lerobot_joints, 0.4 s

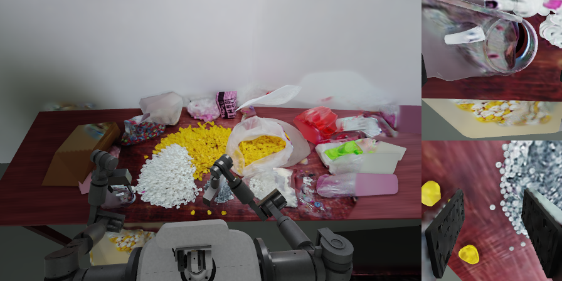R joints 148 -99 -125 -75 30 123 -10, 421 -71 60, 3 2 -100, 83 -56 2, 39. L joints -124 -84 108 -110 -24 140 -29, 475 430 138, -1 0 -100, -1 -100 0, 94. Camera -98 -32 1252, 62 -3 -79, -7 -100 -1
{"right_j1.pos": 147.7, "right_j2.pos": -99.3, "right_j3.pos": -125.3, "right_j4.pos": -75.0, "right_j5.pos": 30.1, "right_j6.pos": 123.4, "right_j7.pos": -9.6, "right_grip.pos": 42, "left_j1.pos": -124.4, "left_j2.pos": -83.9, "left_j3.pos": 107.5, "left_j4.pos": -110.2, "left_j5.pos": -23.8, "left_j6.pos": 140.5, "left_j7.pos": -29.2, "left_grip.pos": 100}

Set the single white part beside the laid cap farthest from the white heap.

{"right_j1.pos": 159.3, "right_j2.pos": -103.2, "right_j3.pos": -133.9, "right_j4.pos": -54.5, "right_j5.pos": 39.7, "right_j6.pos": 112.6, "right_j7.pos": -41.1, "right_grip.pos": 41, "left_j1.pos": -124.4, "left_j2.pos": -83.9, "left_j3.pos": 107.5, "left_j4.pos": -110.2, "left_j5.pos": -23.8, "left_j6.pos": 140.5, "left_j7.pos": -29.2, "left_grip.pos": 100}
